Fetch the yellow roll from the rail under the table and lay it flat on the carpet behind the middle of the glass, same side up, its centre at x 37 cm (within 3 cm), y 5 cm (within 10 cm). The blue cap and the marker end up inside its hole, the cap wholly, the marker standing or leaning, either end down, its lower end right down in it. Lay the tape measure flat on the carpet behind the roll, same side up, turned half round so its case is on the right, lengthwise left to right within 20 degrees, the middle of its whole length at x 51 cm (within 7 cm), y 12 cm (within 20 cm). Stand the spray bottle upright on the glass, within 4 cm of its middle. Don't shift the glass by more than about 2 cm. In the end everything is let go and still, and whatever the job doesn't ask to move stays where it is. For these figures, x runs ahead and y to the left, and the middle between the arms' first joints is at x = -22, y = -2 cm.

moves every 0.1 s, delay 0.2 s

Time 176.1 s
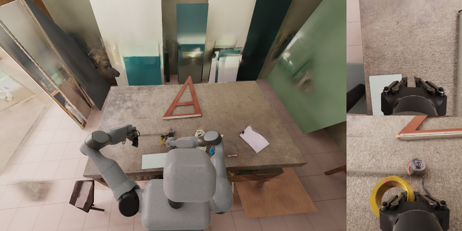C552 R486819424487581557599505515017e569708359 L414802394501600500496500600021e393666331

R496510500e499520496
R500513498
R503513499500501499490
R501510499
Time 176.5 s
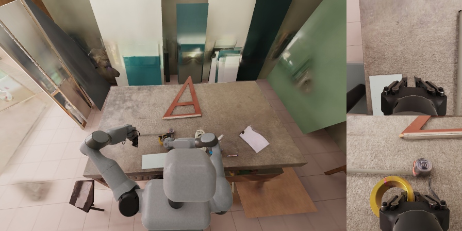C552 R481823426488581558599504516017e564714358 L414802394501600500496500600021e393666331

R499509498e501515496
R500508499e503516496
R502509498
R503508499
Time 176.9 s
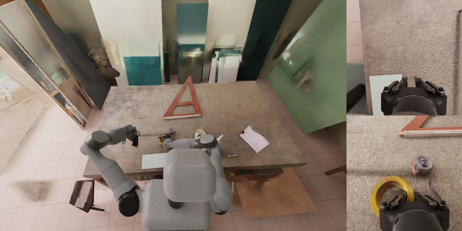C552 R481826426489580559599503515017e564718357 L414802394501600500496500600021e393666331

R502506500
R501504500
R500503499e502508498
R500502499e502507498
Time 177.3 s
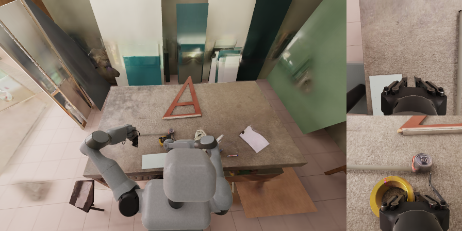C552 R482828426489581558599503515017e564720357 L414802394501600500496500600021e393666331

R501503498
R503502500
R502501500
R502501500
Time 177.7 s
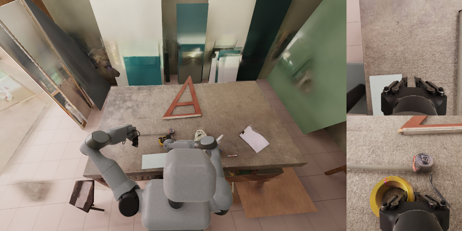C552 R481829426489581558599503515017e564722356 L414802394501600500496500600021e393666331

hold
hold
hold
R500500500500500500516
R500500500500500500516
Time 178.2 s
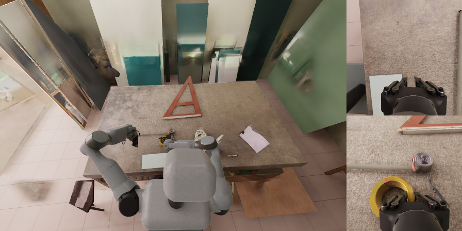C552 R482829426489581558599503515017e565722356 L414802394501600500496500600021e393666331

R500500500500500500512
hold
hold
hold
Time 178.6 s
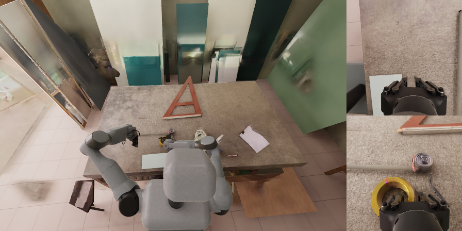C552 R482829426489581558599503515031e565722356 L414802394501600500496500600021e393666331

hold
R501485495
R502470490
R504457487501498502500
R510454485502497504500
R521465485502496504500e547486493
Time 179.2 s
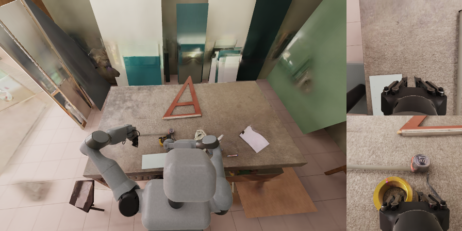C552 R483824423490581558599502515031e567720357 L414802394501600500496500600021e393666331

R527475486502496504500e550491489
R533485485501496504500
R533487485502496504500
R536488486502497504500
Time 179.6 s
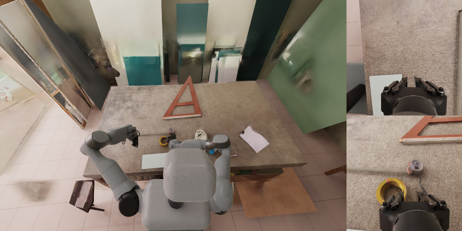C552 R490809416481578559597507521031e585713354 L414802394501600500496500600021e393666331

R535489485502496504500
R536490486502497503500
R536491485502497503500
R535491485503497503500
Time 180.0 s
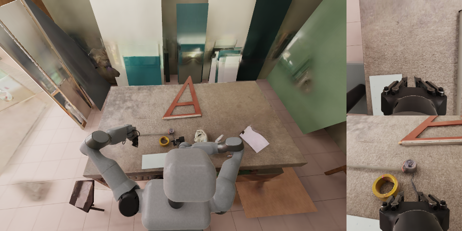C552 R502805410473575560595512528031e603709346 L414802394501600500496500600021e393666331

R537492485503497503500
R536492484502497503500
R537492484502498503500
R536492484503498503506
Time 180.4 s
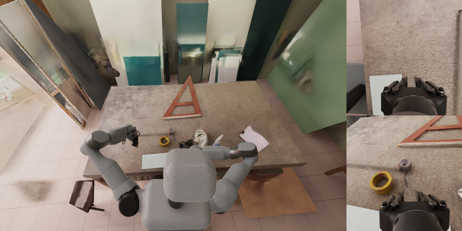C552 R515801403466571561593515534031e618705334 L414802394501600500496500600021e393666331

R536493483503498502506
R535493483503498502509
R535493483503498503506
R536493482503498502508
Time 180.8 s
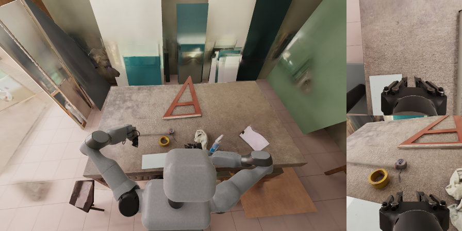C552 R527798397460567563590517539037e631702317 L414802394501600500496500600021e393666331

R537493482503498502506
R535492483503499502509
R536493483503499501506
R534492482503499501509
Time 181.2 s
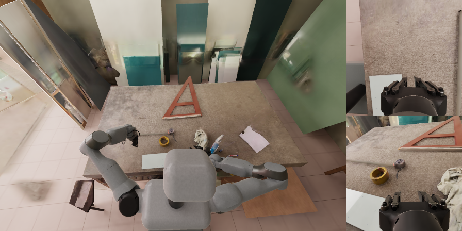C552 R538796390455563564588518545045e639700300 L414802394501600500496500600021e393666331

R535491483504499501506
R534491483504499501509
R535491483503500501506
R535491484503499501509
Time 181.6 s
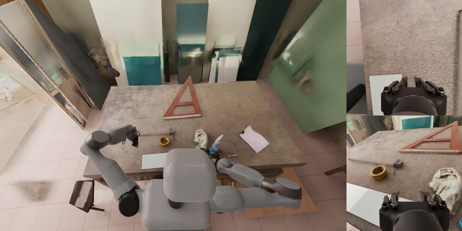C552 R552792382452558565586516549056e643698276 L414802394501600500496500600021e393666331

R536491485503499501506
R538491487503500500509
R538491487504500499506
R537490488504499499509
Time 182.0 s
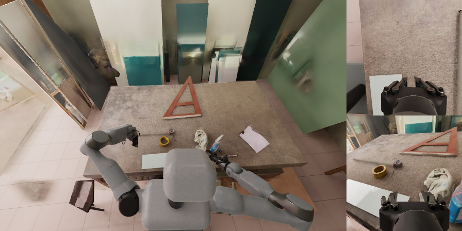C552 R564788375448555566583515553066e642696257 L414802394501600500496500600021e393666331

R538490489503499500506
R539489492503499499509
R539490493503499498506
R537488496503498499509
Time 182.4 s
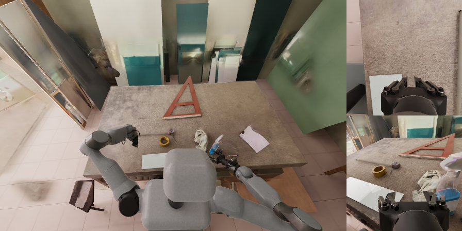C552 R578784369446552567582512557076e638694243 L414802394501600500496500600021e393666331

R538488497503498499506e493504484
R539488500503498498507e495506488
R538487504504498498500
R537487508504498498500
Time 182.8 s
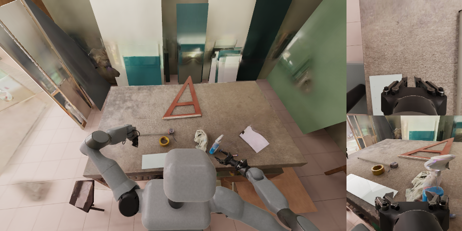C552 R592780367444550566579509560086e636693237 L414802394501600500496500600021e393666331

R535489509504498498500
R521492507503498499500
R516495511502498499500
R514496514502497500500
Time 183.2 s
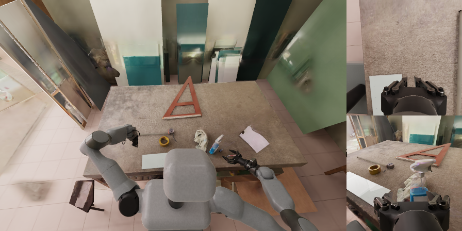C552 R606776368443549567578504563089e636695237 L414802394501600500496500600021e393666331

R515495516503498499500
R509497511
R502500510501498500500
R499501511
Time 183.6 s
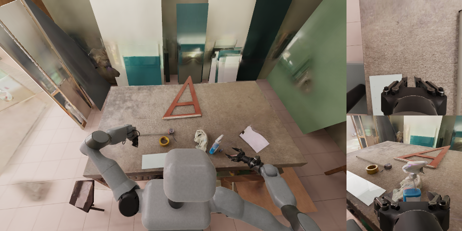C552 R612775372442548567576501565089e638696241 L414802394501600500496500600021e393666331

R498502511
R498501509501499500500
R498501508
R498501508
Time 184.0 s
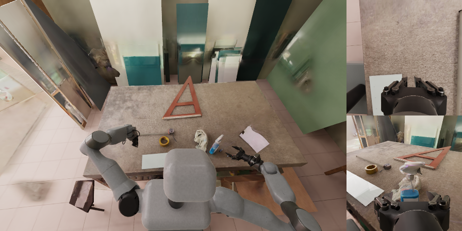C552 R613776375442547566575501566089e639696245 L414802394501600500496500600021e393666331

R498501508501498500500
R498501507
R498501505
R497499502
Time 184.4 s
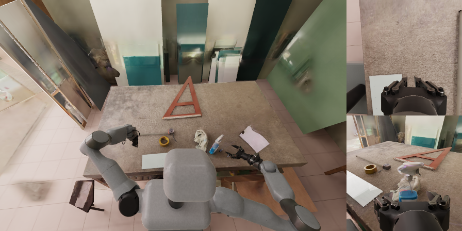C552 R613776378441547566574500567089e640697248 L414802394501600500496500600021e393666331

R498499501
R498499501
R498499501
R498498501
R499499501
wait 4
R494504508500499500500
R488508516500498500500
R482512521500497500500
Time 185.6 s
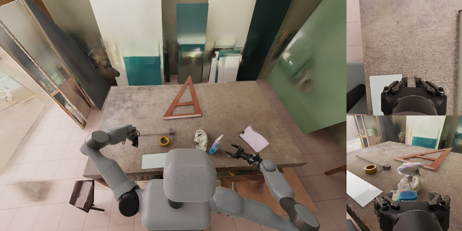C552 R612777379440547565574500567089e640697250 L414802394501600500497500600021e393666331

R480514523500497500500
R479516522
R478516521
R477517520
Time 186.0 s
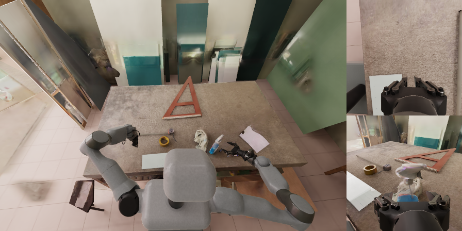C552 R607780386439546564572500569089e642697259 L414802394501600500497500600021e393666331

R477519519
R480517516
R483515513
R490511508499499500492
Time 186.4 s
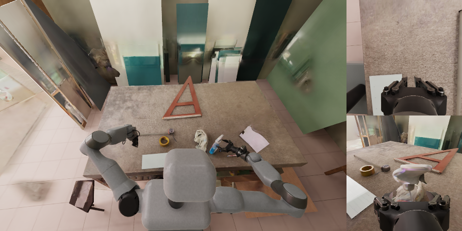C552 R598787397438546564572499570089e644697272 L414802394501600500497500600021e393666331

R494507503499499500492
R499505501499500499478
R500503500499500499482
R500502499500500500488
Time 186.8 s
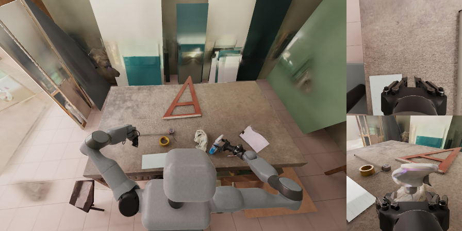C552 R594790400438546563571500570080e643698278 L414802394501600500497500600021e393666331

hold
R501502499
R501502499
hold
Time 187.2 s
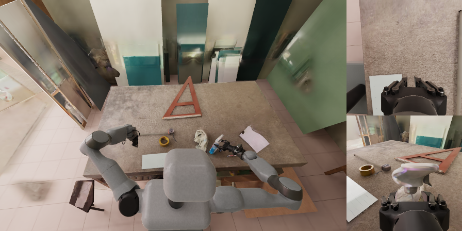C552 R593790400438546563571500570065e643698278 L414802394501600500497500600021e393666331

R501501499499500500483
R501501500500500500483
R501500501500500500489
R501499501500500500494
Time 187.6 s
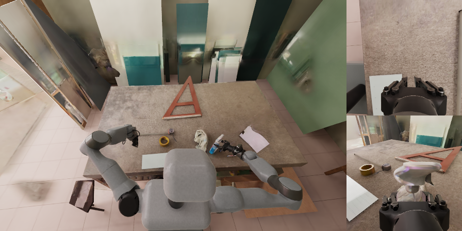C552 R593790400438547563571500570057e643698278 L414802394501600500497500600021e393666331

R500500500500500500495
R500500500500500500495
R500499500500500500505
R500499500500500500504
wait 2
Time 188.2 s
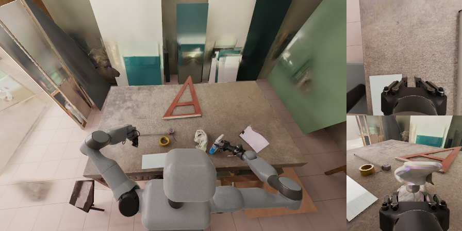C552 R594790400438547563571500570053e643698278 L414802394501600500497500600021e393666331

hold
hold
R500500500500500500490
hold
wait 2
